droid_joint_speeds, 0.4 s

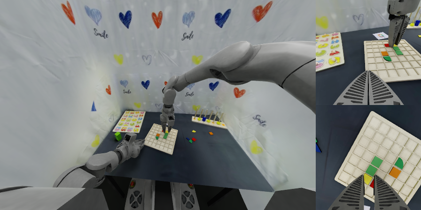R joints 37 -4 -141 -66 0 46 39, 367 -40 25, -1 -1 -100, -16 99 0, 26. L joints 110 24 -1 -148 -15 50 -7, 275 132 26, 74 -34 -58, -42 -91 -1, 0. Base. Camera -116 25 582, 84 1 -54, 0 -100 0

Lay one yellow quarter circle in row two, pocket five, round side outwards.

[0.07, -0.02, 0.00, -0.08, -0.02, 0.02, -0.02, 0.73, 0.00, 0.00, 0.00, 0.00, 0.00, 0.00, 0.00, 1.00, 0.000, 0.000, 0.000]
